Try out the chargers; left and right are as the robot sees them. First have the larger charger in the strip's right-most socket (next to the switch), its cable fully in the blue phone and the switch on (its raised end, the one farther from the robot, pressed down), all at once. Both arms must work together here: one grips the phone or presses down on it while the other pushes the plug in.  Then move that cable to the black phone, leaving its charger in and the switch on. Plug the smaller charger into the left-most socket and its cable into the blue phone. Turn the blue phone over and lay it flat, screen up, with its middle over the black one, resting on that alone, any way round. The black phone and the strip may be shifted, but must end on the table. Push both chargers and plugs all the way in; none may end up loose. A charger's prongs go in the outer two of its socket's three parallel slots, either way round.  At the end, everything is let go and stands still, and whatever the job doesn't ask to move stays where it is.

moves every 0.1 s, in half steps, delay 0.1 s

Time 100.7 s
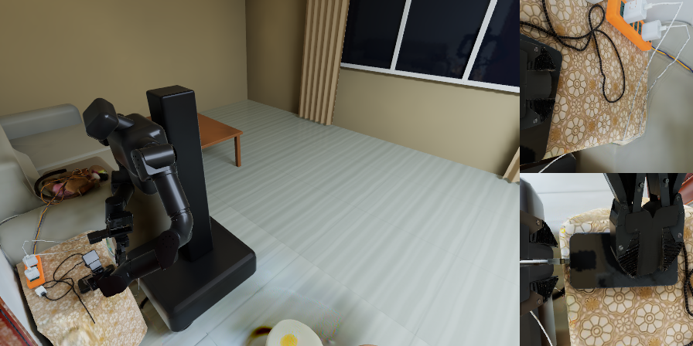C530 R333760477480597484437500578007e322693568 L309757461433552553563502578000e423679441

R492500494 L526534500498500490500
R492500492e480500491 L526534500498500490500
R492498492e478500491 L526534500498500490500
R490498493 L526534500498500490500
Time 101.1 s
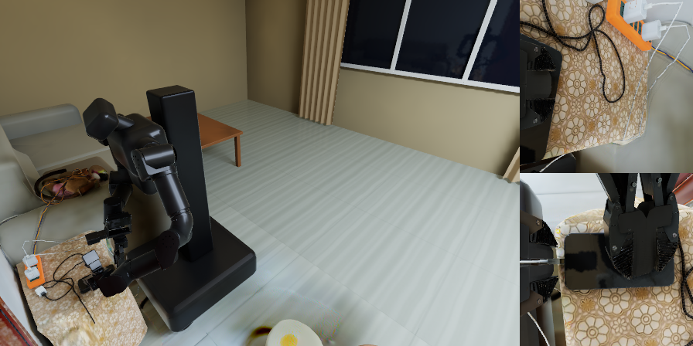C530 R332760476481597484437501578007e320693567 L309757461433552553563502578000e423679441

R492500494 L526534500498500490500
R492500494 L526534500498500490500
R490498493 L526534500498500490500
R490498493e481498490 L526534500498500490500
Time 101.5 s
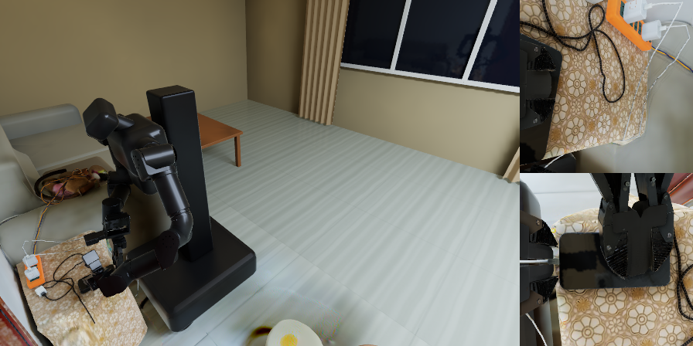C530 R331760475481597484437500578007e318693565 L309757461433552553563502578000e423679441

R487500490e477498488 L526534500498500490500
R483498489 L526534500498500490500
R500500500500500500494 L526534500498500490500
R500500500 L526534500498500488500
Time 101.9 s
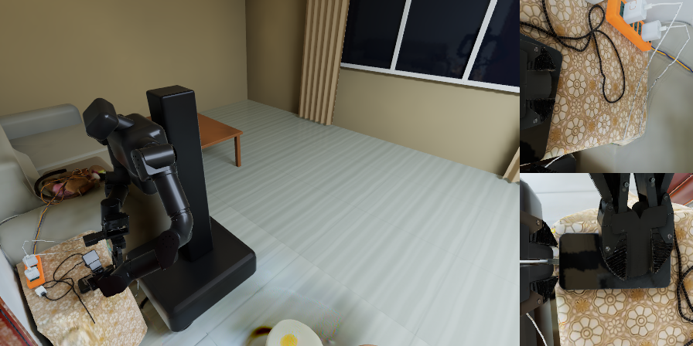C530 R331760475482597485437500577007e316692564 L309757461433552552563502578000e423679441

L526534500498500488500
L526534500498500490500
L526534500498500490500
L528534501498500490500
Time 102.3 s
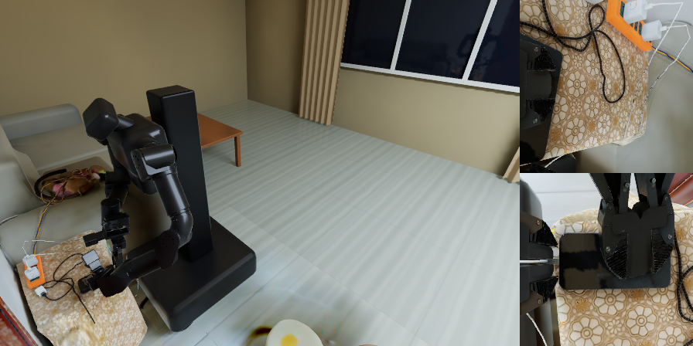C530 R331760475481597485437500577007e316692564 L308757461433553552563502578000e423679441

R498500499500500500524 L528534501498500490500
R498500499500500500524 L526534500498500490500
R498500499500500500519 L526534500498500490500
R498500499500500500508 L528534501498500490500
L528534501498500490500
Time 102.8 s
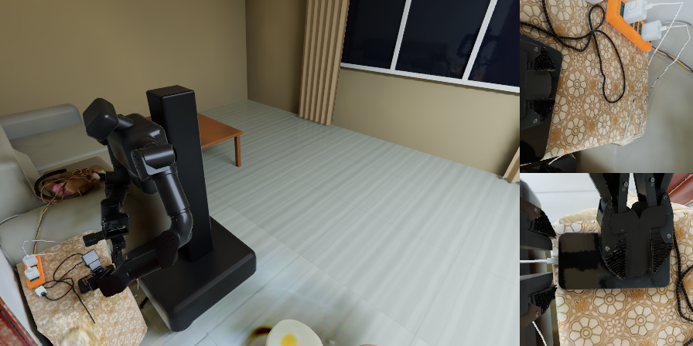C530 R330760475481597485437500577028e316692564 L308757461433553552563502578000e423679441

L526534500498500490500
L526534500498500490500
L528534501498500490500
R502494501499496497500 L528534501498500490500
R502488501495492496500 L526534500498500490500
R497482501493490495500 L526534500498500490500
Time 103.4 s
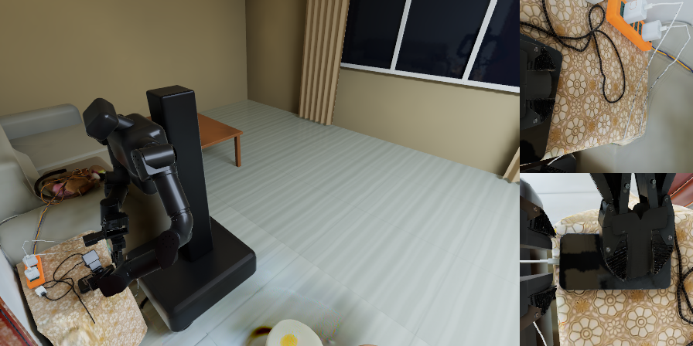C530 R331760475483597484435501576029e315692565 L308757461433553552563502578000e423679441

R498478504492488492500 L528534501498500490500
R497474501492486492500 L520514500499500493500
R497472503492486492500e454490511 L513496501500500496500
R491468505493486495500e450488511 L515468495
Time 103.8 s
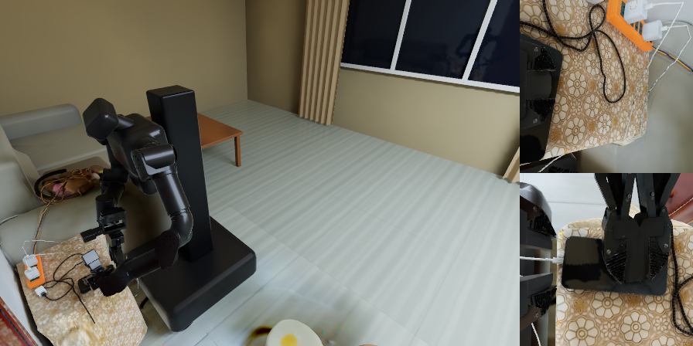C530 R331756476490597478429509570029e309691568 L309757461434554552563502578000e424678441

R487468510496486498500 L510444487501500503500
R494478504496490498500 L500452485
R491480505498492499500 L511468483
R492480509500490500500 L520470483
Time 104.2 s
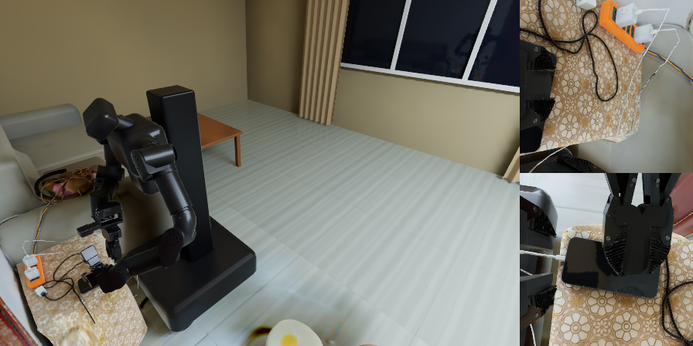C530 R329751477495597475423512563029e302689570 L311749460433553553563502578000e429675438

R488480508499492502500 L520472478
R491484507500494500500 L517476485
R494486504500494500500e472490499 L514480488
R492488503e470488498 L511484489
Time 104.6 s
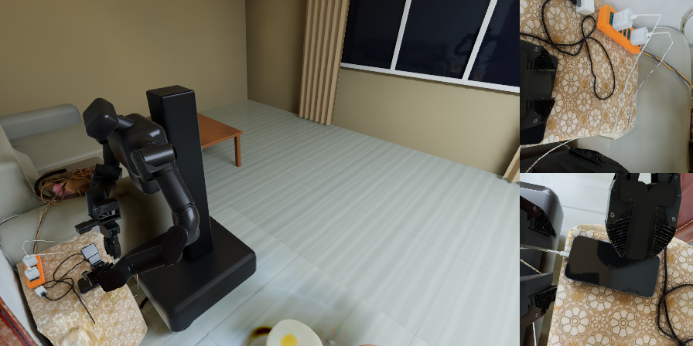C530 R328747479497597475420512559029e298688571 L315744457433553553563502578000e433671436

R494490504499496502500 L510488491
R498492506 L510488491
R498492504500496500500 L508488491
R498492504 L508488491
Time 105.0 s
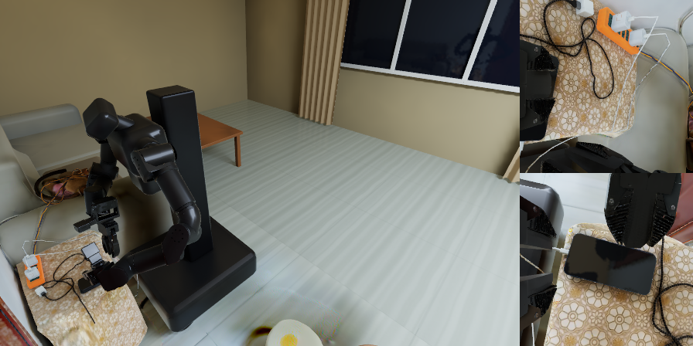C530 R327746480496597474419512557029e295686571 L316742456433553553563502578000e435669435

R497494503e477488499 L508490492
R498496504e479490498 L505494493
L502498496
hold
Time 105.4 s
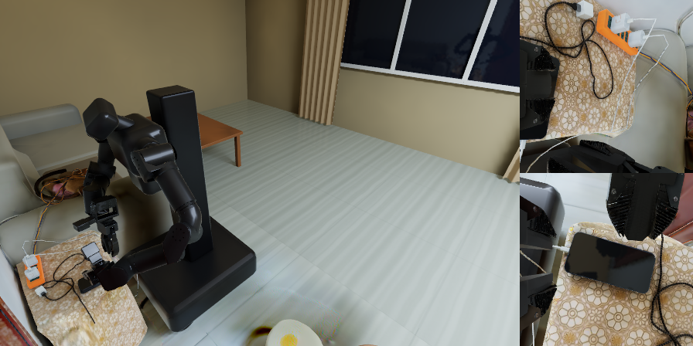C530 R326745480496597474418512556029e291685570 L317741455433553552563502578000e436668434

hold
hold
hold
hold
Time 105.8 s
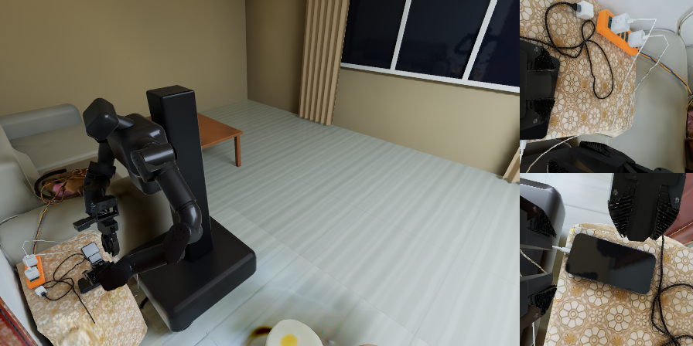C530 R326745480497597474418512556029e291685570 L317740455433553552563502578000e436668434

hold
hold
hold
hold
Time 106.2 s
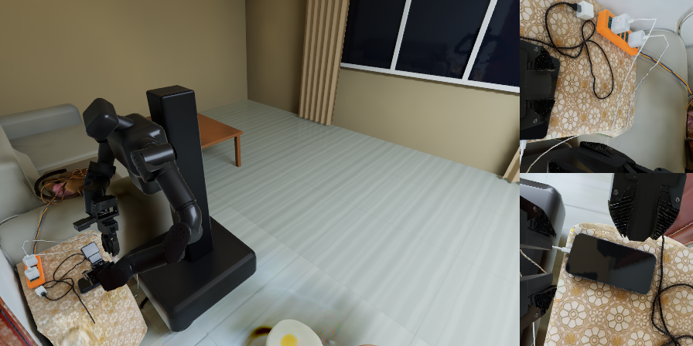C530 R326745480497597474418512556029e291685570 L317740455433553552563502578000e436668434

hold
hold
hold
hold
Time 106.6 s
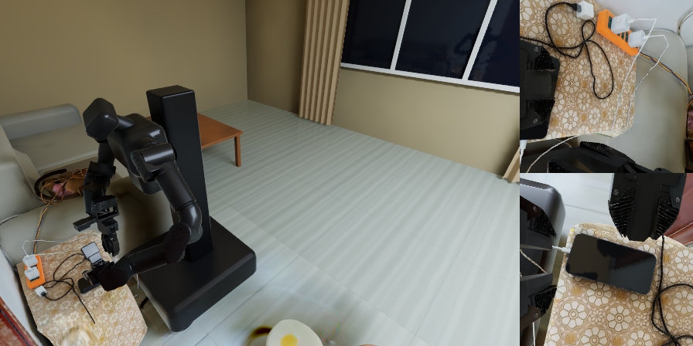C530 R326745480497597474418512556029e291685570 L317740455433553552563502578000e436668434

done
